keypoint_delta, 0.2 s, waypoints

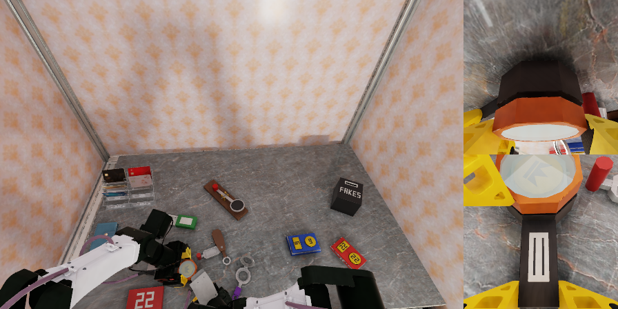R -92 786 174, -45 71 53, 76 0 65, 26. L -151 756 239, 49 87 -1, 6 -2 100, 57. Camera 800, -1 72 69, 100 1 0

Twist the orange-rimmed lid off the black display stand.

R499500501510500508496500496 L501493504500499489504497511
